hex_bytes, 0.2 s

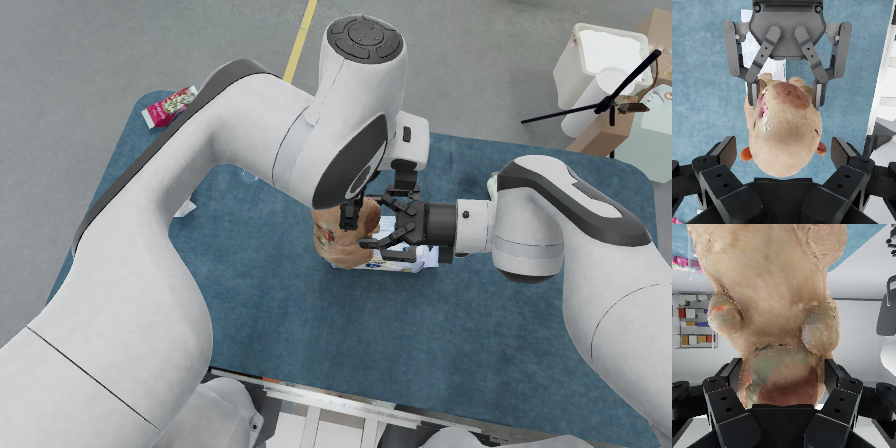R 52 707 286, -98 18 12, -12 0 -99, 69. L 26 619 292, 0 100 0, -12 0 -99, 85. Camera 1009, 0 93 37, 100 0 0

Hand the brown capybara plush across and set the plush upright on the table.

7F97D583F800800800A6B800800800800800800003
